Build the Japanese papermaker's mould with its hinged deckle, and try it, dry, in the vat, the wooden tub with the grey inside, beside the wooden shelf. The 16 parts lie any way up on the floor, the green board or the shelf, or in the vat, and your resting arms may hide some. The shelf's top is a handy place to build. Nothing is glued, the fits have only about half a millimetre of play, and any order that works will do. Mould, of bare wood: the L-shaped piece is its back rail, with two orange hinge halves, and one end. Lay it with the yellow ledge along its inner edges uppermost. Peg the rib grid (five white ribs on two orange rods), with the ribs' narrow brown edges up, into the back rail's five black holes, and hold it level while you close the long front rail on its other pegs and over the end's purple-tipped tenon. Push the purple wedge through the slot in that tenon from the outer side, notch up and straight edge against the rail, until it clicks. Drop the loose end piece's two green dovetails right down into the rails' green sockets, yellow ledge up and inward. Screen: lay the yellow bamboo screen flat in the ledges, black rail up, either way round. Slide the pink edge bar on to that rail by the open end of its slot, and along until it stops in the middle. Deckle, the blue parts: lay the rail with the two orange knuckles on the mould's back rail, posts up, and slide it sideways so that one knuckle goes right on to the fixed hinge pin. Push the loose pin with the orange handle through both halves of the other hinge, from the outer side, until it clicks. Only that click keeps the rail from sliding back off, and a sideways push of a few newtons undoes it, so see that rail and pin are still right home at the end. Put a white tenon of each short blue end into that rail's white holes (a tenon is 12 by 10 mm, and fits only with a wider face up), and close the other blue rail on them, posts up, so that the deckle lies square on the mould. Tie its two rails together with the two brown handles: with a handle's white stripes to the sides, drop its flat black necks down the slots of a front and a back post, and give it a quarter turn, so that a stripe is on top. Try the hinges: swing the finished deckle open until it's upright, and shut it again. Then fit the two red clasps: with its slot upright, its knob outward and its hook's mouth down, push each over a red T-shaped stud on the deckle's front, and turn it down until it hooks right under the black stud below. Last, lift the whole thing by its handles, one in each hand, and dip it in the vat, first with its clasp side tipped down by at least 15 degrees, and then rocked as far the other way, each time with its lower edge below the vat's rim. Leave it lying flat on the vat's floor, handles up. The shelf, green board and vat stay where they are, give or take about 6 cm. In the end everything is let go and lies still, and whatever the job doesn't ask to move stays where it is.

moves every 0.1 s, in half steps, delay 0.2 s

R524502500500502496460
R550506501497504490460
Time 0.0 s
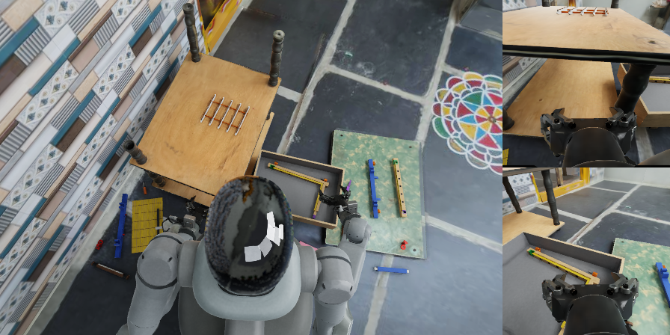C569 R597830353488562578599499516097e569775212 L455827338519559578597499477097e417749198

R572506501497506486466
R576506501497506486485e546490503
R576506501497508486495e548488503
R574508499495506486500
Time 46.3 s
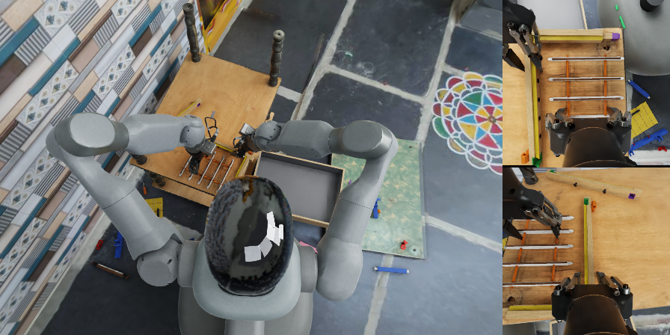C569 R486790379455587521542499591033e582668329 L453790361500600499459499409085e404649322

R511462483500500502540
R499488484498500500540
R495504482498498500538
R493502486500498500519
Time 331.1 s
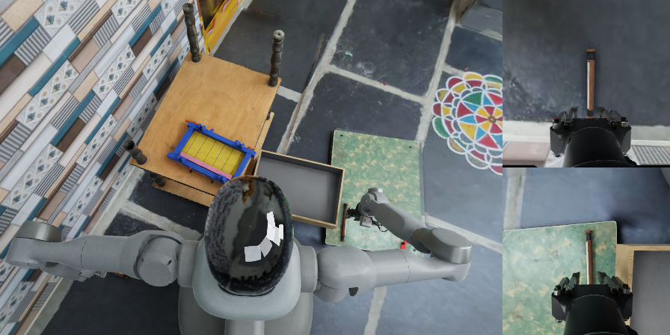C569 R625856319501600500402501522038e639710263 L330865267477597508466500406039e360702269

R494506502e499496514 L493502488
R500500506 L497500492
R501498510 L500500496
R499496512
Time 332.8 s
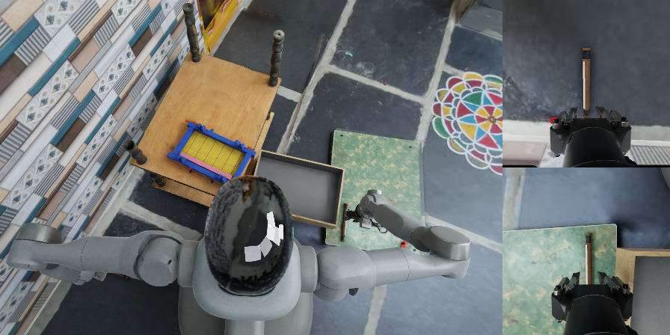C569 R624858318500600499402500520038e639710264 L329865265477597508466500406039e360703268

R499498508
R499498508
R500500504
hold
hold
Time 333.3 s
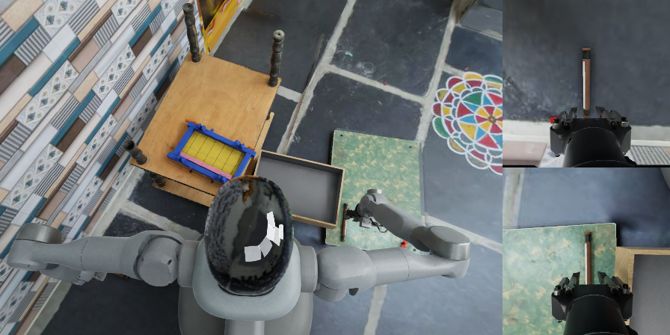C569 R624857318500600500402500520038e639710265 L329865265477597508466500406039e360703267

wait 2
R510514499500502500500 L494516502
R520528497500504498500 L486532505500502502500
R512546493 L483542511
R494552494 L483540513
R486548497 L483532511
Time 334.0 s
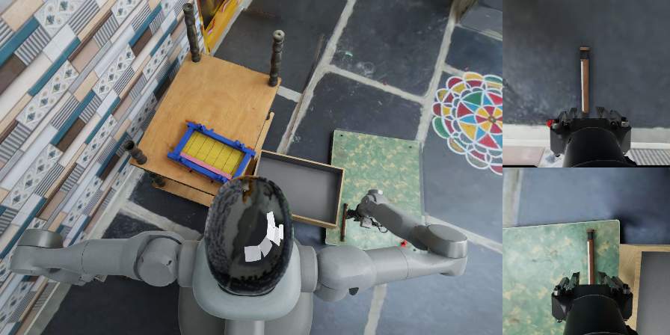C569 R627862319501600501402501522038e638713267 L328871265477597508465499406039e360708264

R488538497498502502500 L485526509
R494522496 L489514509
R500518496 L492512506
R500520496 L493514508
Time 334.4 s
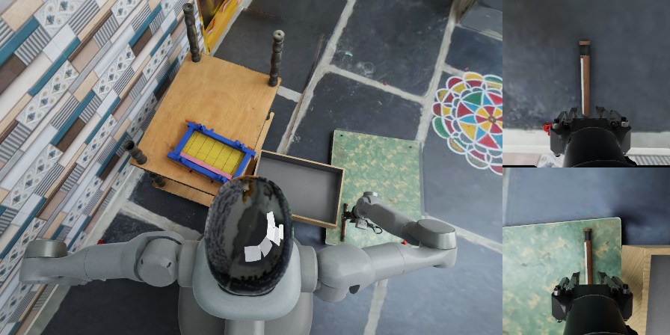C569 R624869319500600500402500522038e637717271 L326876265476597508465499406039e361714259

R499522492 L496514506
R500518494 L495510508
R500518494 L494510506
R500512494 L496508506
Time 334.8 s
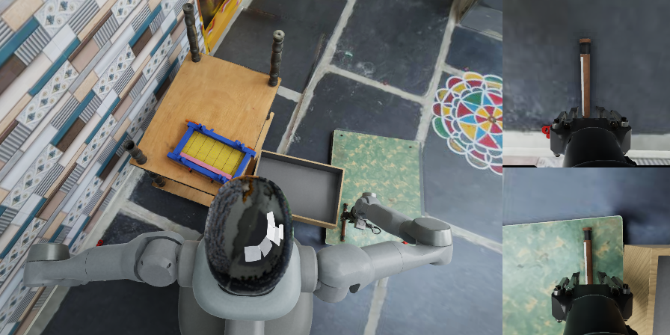C569 R624872319500600500403500522038e636719273 L325879265476597508465499406039e362717257

R500512494 L494508506
R500514494 L494510506
R500512494 L496506504
R500506494500500500462 L498502504502500500462
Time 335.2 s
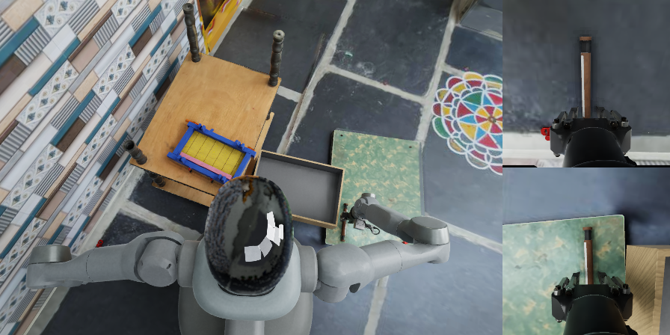C569 R624875320500600500403500522038e635721274 L325881266476597508465499406039e362719256

R500504494500500500462 L498500504500500500462
R497504492498500500473 L498500502500500500474
R497502492498500500483 L498500504500500500484
R497502492498500500483 L498498504500500500484
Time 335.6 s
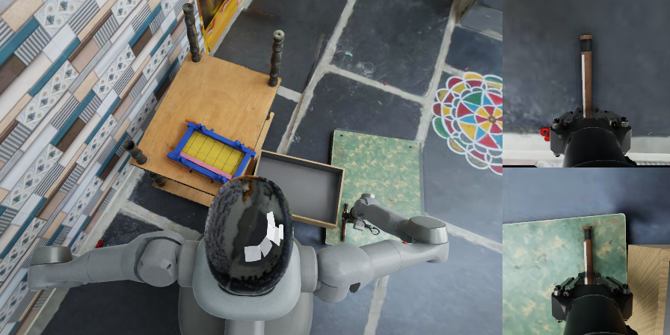C569 R624875320500600501403500523018e635721274 L324881266476597508465499406018e363720256

R497502492498500500483 L500500504500500500484
R497502492
R497502492
R497502492
R498502494
R498502494
R497502492
R497502492
R498502494
R498478494 L500474500
R498454494 L500450500
R505422510506500508490 L510432523498508500490
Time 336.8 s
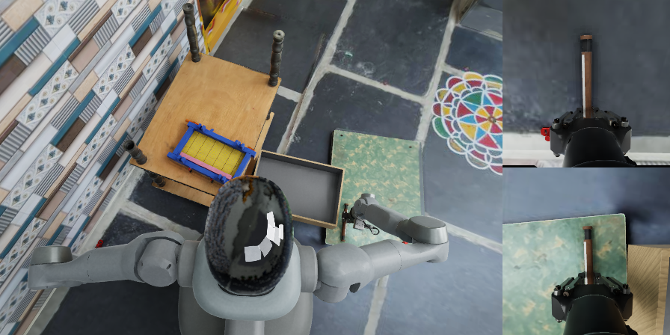C569 R624875319500600500403500522018e635720274 L324881266476597508466499406018e362718257

R510404523511500517490 L529428544494512496490
R508394534515500523490 L544428565490518497490
R503392542518500527490 L553434573486522497490
R493392541518500529490 L561436576488522497490
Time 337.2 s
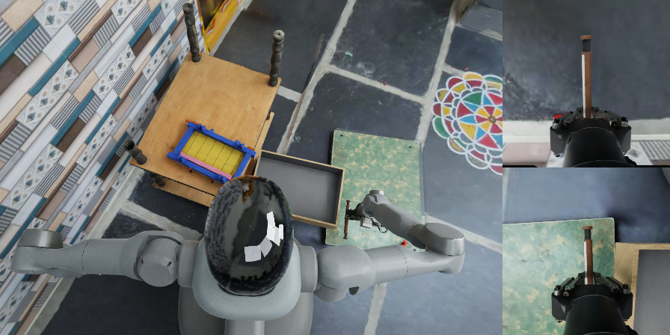C569 R623857323489599505403488520018e639710264 L327865274477597505458495409018e360702269

R493394541520500527490 L561436578488522497490
R470404540518496527490 L561434572488524497490
R451414541516494525490 L561432574490524499490
R440438540513494519490 L554442561492520499490
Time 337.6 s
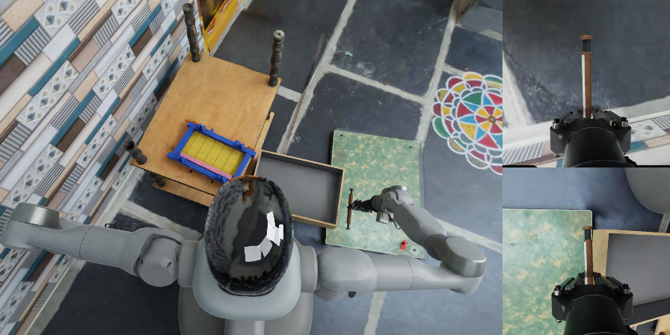C569 R619839330470594516407467516018e641703254 L336853287478598500446488417018e362689280

R442456534511494515490 L551454551494516498490
R442464530509494515490 L541456541492514501490
R463476522505496508490 L530472528496510500490
R461478523505496508490 L528472530498510500490
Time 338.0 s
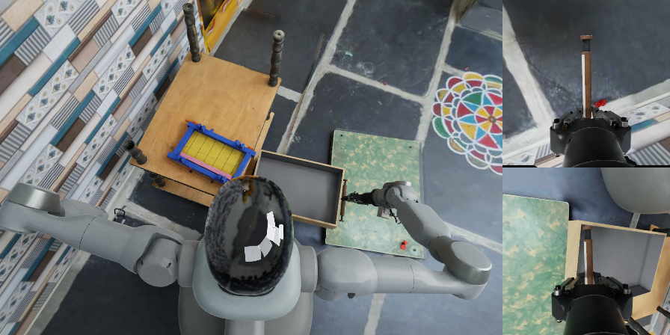C569 R607826338455587522412452508018e641702252 L346840300477597496434482427018e366677289

R448470525507494512490 L534462532494512500490
R436464530507492516490 L541452547494516500490
R459476523505496510490 L528470528498510500490e520472525
R461476521505496508490 L528472526498510500490e519472523
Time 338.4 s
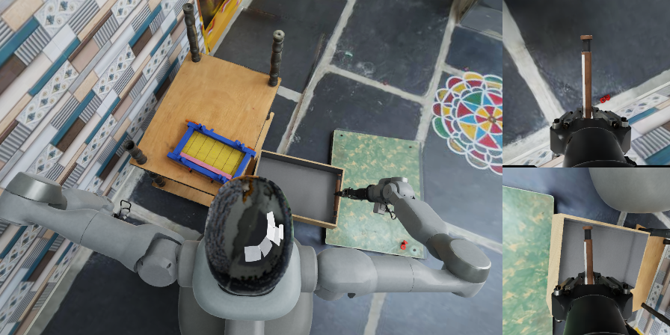C569 R597821342448582523416446503018e641702253 L352833307476597494428478434018e370671294

R449468523507494510490 L534462528494514502490
R434460530509492513490 L543452543494516502490
R457474521505494510490 L530470526498510500490
R461476519505494510490 L530470524498510502490
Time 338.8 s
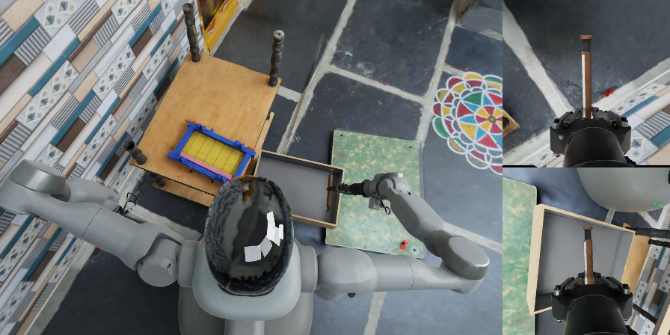C569 R588815346441578523420440498018e641703256 L358825313474596493423475441018e374664298

R451468523507494512490 L534460528496514502490
R442460530507492512490 L545452543496516502490
R459472519505494508490 L528470524498510502490
R445464524507492512490 L540460532498514502490
